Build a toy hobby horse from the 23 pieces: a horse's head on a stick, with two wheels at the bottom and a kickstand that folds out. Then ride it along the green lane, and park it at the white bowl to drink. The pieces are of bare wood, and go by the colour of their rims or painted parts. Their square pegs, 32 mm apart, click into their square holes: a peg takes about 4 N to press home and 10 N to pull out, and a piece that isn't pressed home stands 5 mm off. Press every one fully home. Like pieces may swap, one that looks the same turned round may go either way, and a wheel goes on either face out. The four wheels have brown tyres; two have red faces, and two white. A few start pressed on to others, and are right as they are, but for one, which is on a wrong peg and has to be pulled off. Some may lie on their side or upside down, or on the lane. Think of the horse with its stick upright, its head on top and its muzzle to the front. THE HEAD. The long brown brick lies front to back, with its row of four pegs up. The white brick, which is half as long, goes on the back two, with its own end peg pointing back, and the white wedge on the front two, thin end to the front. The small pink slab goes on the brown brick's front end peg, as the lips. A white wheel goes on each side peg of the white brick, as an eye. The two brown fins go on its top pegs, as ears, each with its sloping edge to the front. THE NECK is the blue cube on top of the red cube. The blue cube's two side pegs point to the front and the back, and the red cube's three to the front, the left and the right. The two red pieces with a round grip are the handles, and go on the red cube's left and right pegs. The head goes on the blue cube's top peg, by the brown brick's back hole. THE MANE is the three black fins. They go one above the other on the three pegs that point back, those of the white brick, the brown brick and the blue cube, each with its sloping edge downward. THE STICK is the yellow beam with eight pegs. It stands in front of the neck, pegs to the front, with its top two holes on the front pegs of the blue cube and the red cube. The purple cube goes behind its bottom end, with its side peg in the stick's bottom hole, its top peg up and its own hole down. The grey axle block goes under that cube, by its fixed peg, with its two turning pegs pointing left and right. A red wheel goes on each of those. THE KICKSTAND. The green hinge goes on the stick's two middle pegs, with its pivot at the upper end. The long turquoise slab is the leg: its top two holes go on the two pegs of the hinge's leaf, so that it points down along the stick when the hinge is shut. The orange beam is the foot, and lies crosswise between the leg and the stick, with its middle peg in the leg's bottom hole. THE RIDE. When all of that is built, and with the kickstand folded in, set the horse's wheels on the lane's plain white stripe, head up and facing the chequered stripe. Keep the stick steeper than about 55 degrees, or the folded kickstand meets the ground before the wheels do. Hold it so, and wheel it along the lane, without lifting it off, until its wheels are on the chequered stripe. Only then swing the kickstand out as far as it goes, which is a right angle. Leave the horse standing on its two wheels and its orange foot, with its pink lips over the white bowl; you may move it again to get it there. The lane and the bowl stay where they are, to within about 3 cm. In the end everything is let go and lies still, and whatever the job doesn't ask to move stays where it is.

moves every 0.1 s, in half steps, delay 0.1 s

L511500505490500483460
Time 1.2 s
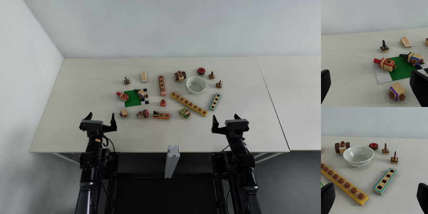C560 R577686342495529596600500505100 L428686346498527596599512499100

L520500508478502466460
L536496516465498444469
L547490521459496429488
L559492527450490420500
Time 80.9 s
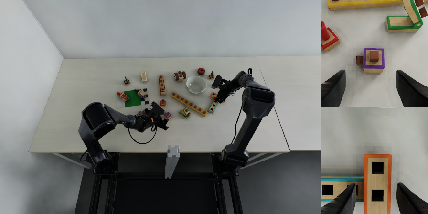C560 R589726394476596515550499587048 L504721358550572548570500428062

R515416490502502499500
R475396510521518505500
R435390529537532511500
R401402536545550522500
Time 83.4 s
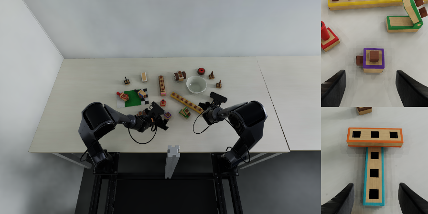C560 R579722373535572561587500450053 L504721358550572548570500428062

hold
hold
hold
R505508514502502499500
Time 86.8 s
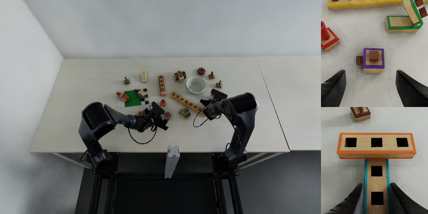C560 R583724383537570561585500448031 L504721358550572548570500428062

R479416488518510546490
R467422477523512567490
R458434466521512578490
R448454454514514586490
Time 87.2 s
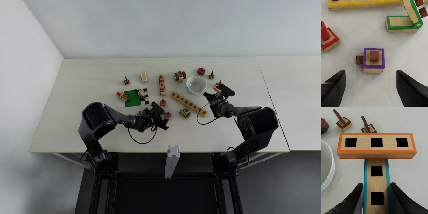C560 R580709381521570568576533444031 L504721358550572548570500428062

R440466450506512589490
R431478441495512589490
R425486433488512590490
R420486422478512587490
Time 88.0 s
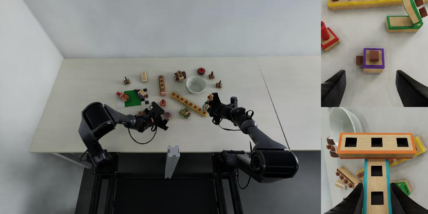C560 R560700361464572560505565425031 L504721358550572548570500428062

R438522399433512565490
R448530407426512558490
R456536411422512553490
R464540422429512545490
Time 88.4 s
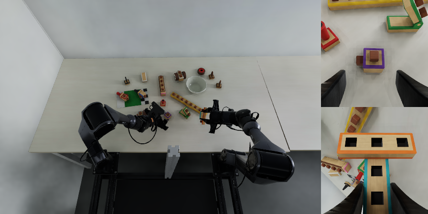C560 R552703348445575536481531407031 L504721358550572548570500428062

R468540434439510541490
R476542453458506527490
R481540469476502517490
R484530482490500510490
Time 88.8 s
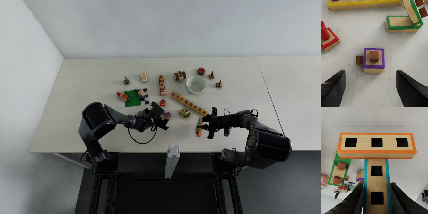C560 R550711341435574520473503404031 L504721358550572548570500428062

R486522488496500508490
R487516489497500507490
R487512489497498507490
R490510490496498505490
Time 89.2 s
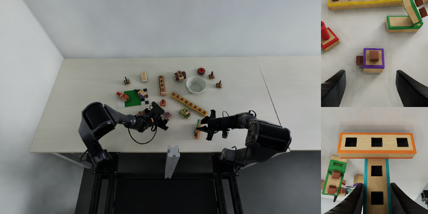C560 R550714340435573520473502404031 L504721358550572548570500428062

R489508488496498505490
R489504488496500505490
R489502488496500505490
R489502488496500505490
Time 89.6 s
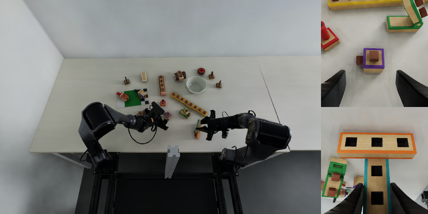C560 R550715341435573520473502404031 L504721358550572548570500428062

R489502488496498505490
R489502488496498505490
R491502487496498505490
R491502487
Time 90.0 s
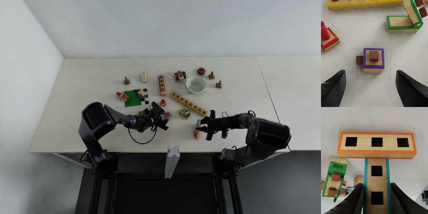C560 R550715341434573520473502404031 L504721358550572548570500428062

R492502489
R493500490
R495500493
R497500495
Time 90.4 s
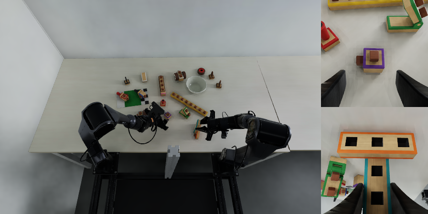C560 R549715341434572520473502404031 L504721358550572548570500428062

R497500495
R499500496
hold
hold
hold
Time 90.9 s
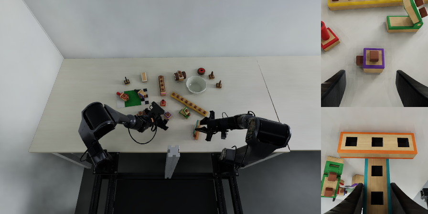C560 R549715340433572519473500404031 L504721358550572548570500428062

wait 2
R500500500500500500522
R500500500500500500522
R500500500502500499517
R502498506
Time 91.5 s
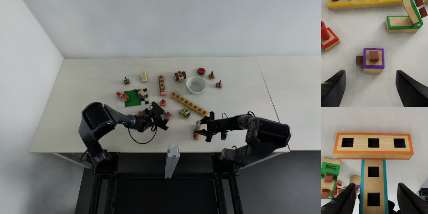C560 R548715338433572518474499403051 L504721358550572548570500428062

R501496509
R501496509
R501496509
R513488511 L500500500500500500492
R521480512505502497500 L500500500500500500492
R535464505 L497498502499498498495
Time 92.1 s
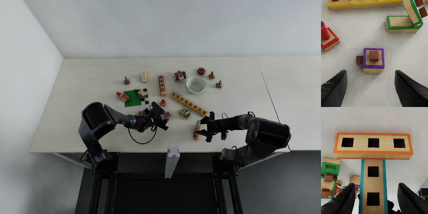C560 R549714339433572519473501404051 L504721358550572548570500428056

R544454496 L493494505498496497500
R542454490 L472472512493484490500
R537460486 L452452519488472484500
R526474491 L419438523477452475500
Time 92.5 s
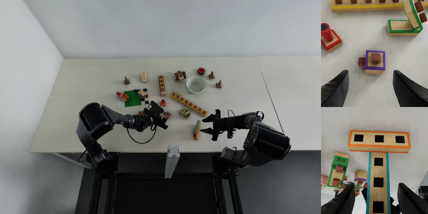C560 R555708338434572520473502404051 L503718359550571549573496431055

R515484497 L395432521468440469500
R509492499 L383452512456428465500
R507494503 L385476501447426464500
R505496504 L400504490440426464500
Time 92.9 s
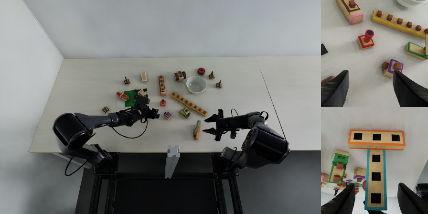C560 R557706337433572519474502403051 L484706363544572554590470468055

R505496504 L411520482436430465500
R505496504 L429526477433432461500
R504496502 L444522473435436460500
L460514475435436458500
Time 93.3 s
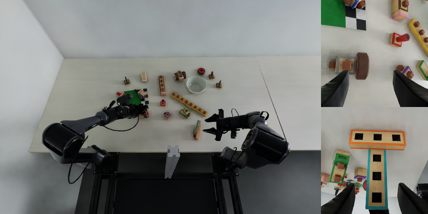C560 R558706338434572520474502404051 L471709361539581544584449520055

L471504476436436455500
L482492486436436452500
L490488493437438449500
L496500501435440450500
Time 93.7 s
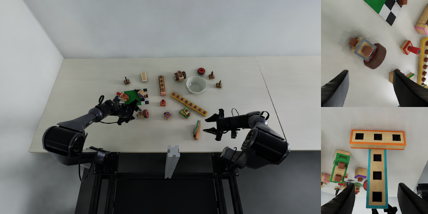C560 R558706338434572520474502404051 L466709358546584530554447565055

L499510508431444451500
L498526518428448453500
L497534524428450453500
L496540522434458459500
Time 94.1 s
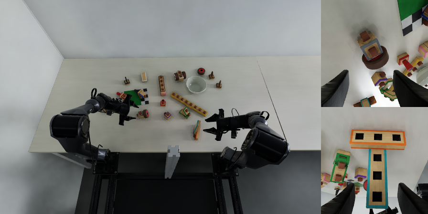C560 R558706338434572520474502404051 L465712361557581517522465591055

L496540522442464463500
L497532517455472471500
L498526514465478475500
L500514507478488483500
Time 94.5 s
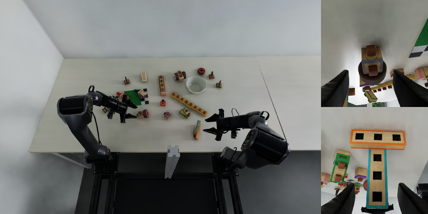C560 R558706338434572520474502404051 L463719364567574506499492600055

L503504505487494489500
L504496502494498492500
L504496499495498493500
L504496499495498493500
